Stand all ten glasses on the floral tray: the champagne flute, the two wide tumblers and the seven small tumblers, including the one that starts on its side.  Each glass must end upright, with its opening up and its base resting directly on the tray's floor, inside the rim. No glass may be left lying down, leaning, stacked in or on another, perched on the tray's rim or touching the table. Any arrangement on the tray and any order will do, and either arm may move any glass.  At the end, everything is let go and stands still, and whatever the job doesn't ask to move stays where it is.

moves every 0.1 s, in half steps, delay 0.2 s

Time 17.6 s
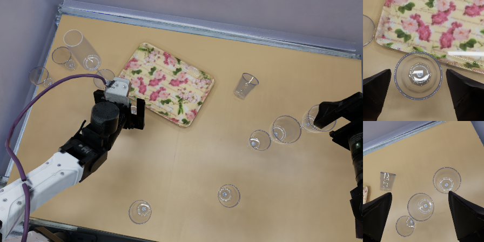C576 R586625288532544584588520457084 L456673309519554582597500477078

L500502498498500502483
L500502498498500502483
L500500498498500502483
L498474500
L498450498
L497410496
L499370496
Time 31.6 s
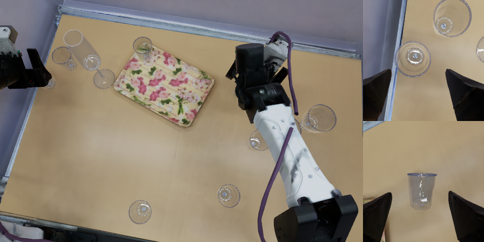C576 R551663327542565564582503443084 L385663330499573568600500502082

R506502497497508492500 L490486510
R509496496499508492500 L496482509
R509494496499508492500 L498482511504504499500
R509494496499506492500 L498482511504504501500
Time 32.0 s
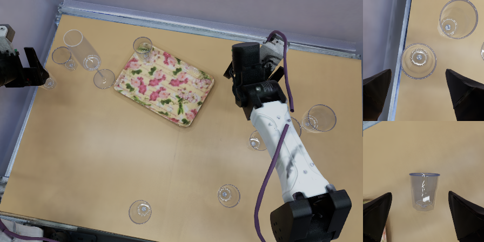C576 R550664328542565563582502443084 L383663331499574568600500502082

R508494497499506492500 L498480511504504501500
R508496497499506494500 L498484509504504501500
R506500497499504496500 L499490504
R504502497 L498496502
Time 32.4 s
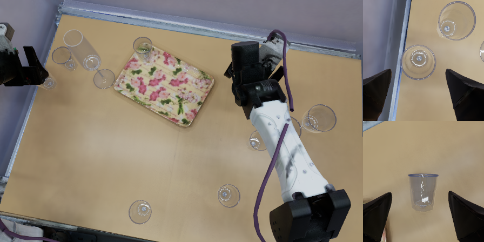C576 R550664328544565562581500442084 L383662332500573568600500501082

hold
hold
hold
hold
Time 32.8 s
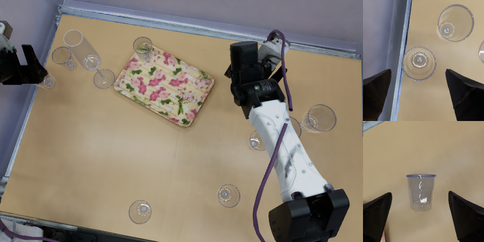C576 R551663327546564561580499440084 L383661332500572569600500500082

hold
R503524508
R507546515
R510566521
R512574522500502500500
R514568520
R515554518
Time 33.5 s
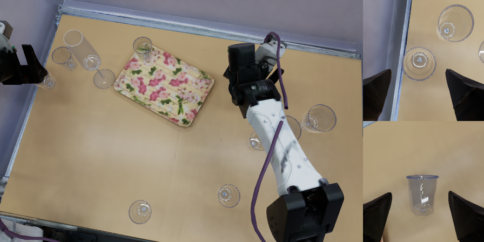C576 R551669329547564561580498440084 L383661332500573569600500500082

R517530515
R516522511
R518520511
R518526507
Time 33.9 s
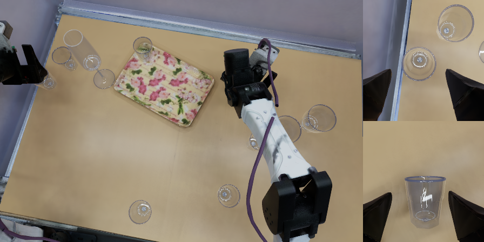C576 R551677330547565560580497440084 L383661332500573569600500500082

R517530505
R517532505
R517530505
R517528505
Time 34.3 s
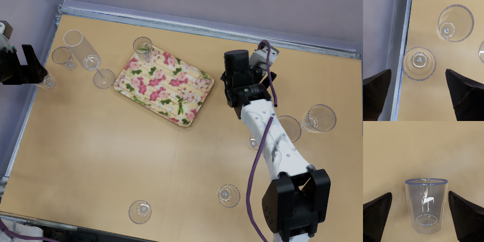C576 R551679331547564561580498440084 L383661332500573569600500500082

R517522503
R517516503
R515512503
R516510501
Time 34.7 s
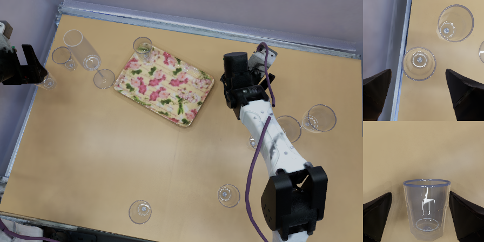C576 R551682331547564561580499440084 L383661332500573569600500500082

R516510501
R516510501
R514508501
R509504502
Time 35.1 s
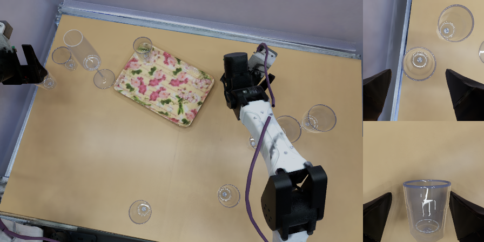C576 R552683331547564561580499440084 L383661332500573569600500500082

hold
R494502499
R492502499
R492502499
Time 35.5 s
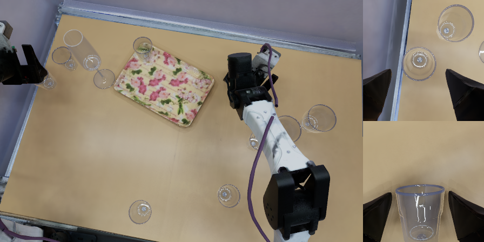C576 R554683332548564561579499439084 L383661332500573569600500500082

R492500499
R494500499
R494500499
R496500499
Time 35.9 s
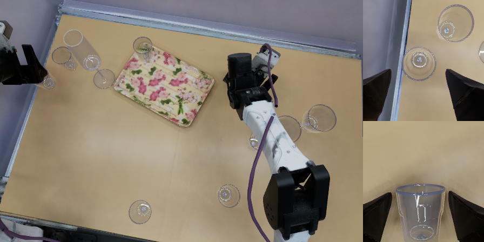C576 R554684331547564561579499439084 L383661332500573569600500500082

hold
hold
R500498500500500500461
R500498500500500500461
R500498500500500500471
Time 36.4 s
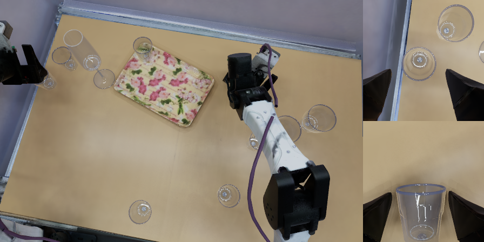C576 R554684331547564561580499440084 L383661332500573569600500500082

R500498500500500500485
R500498500500500500485
R500498500500500500485
R500470500
R500444500
R497402496
R495362495
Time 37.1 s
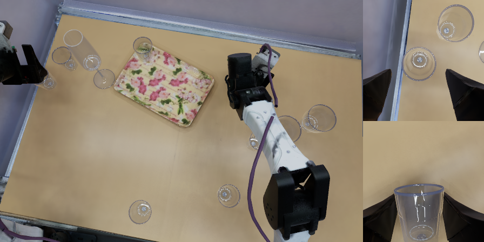C576 R554684331547564560580498440060 L383661332500573569600500500082

R479364475
R462378450506500501490
R448398426506500501490
R459422440508502501490
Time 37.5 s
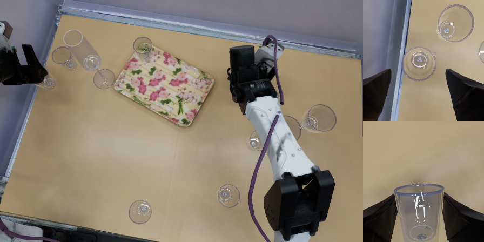C576 R553675330547566559580496440060 L383661332500573569600500500082

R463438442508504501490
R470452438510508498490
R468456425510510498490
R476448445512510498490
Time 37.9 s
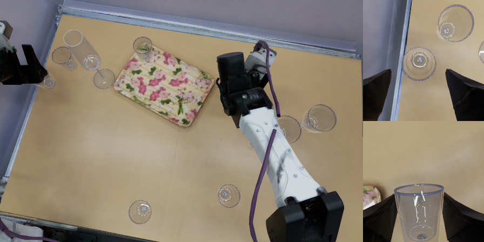C576 R544669320543567560583497444060 L383661332500573569600500500082

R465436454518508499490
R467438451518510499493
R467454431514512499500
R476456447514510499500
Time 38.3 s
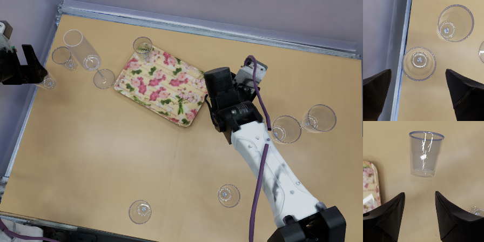C576 R537668310543568559583496444045 L383661332500573569600500500082

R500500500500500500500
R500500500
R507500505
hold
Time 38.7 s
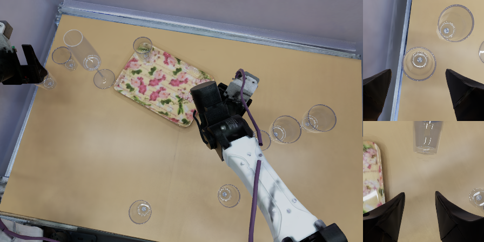C576 R532668304543567560583497445045 L383661332500573569600500500082

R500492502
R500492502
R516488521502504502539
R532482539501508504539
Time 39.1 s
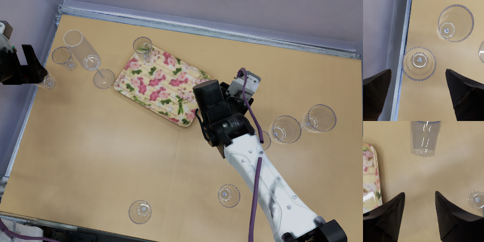C576 R533668304543568559583496444045 L383661332500573569600500500082

R545478559501510506529
R556482561499512504500
R556490549494510503500
R537498526492506501500
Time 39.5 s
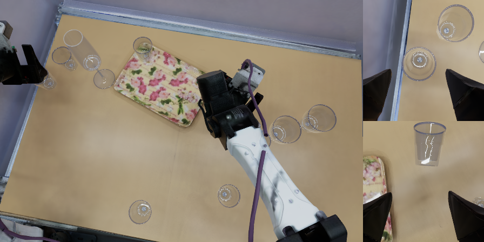C576 R535665310544567560581500441083 L383661332500573569600500500082

R526500518492502501500
R521500514492502501500
R522496520
R526496520
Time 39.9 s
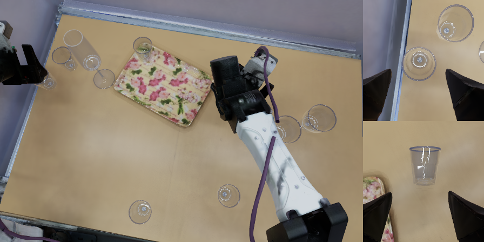C576 R541664316545568558578500438083 L383661332500573569600500500082

R525500514
R522500510496502499500
R521498513
R519496515496502501500
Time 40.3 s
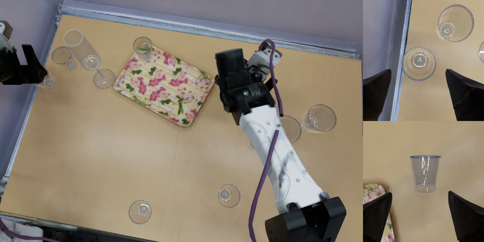C576 R543664319545569556577501437083 L383661332500573569600500500082

R519496513
R518498507
R514502499
R510502498
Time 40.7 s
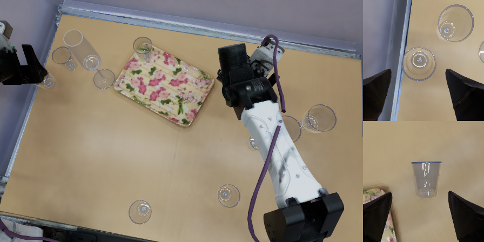C576 R545663322546569556577501436083 L383661332500573569600500500082

R508502499
R508502501
R508500501
R508500501
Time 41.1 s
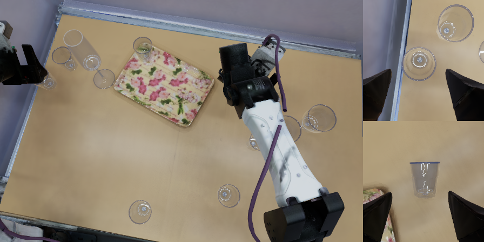C576 R545663321546570555577500436083 L383661332500573569600500500082

R504500501
hold
hold
hold
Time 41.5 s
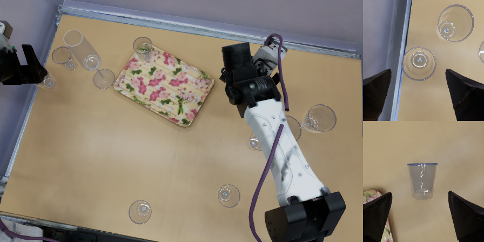C576 R546663322546570554577499436083 L383661332500573569600500500082

hold
R503524506
R508546511
R511568514
R515582516
R515580516
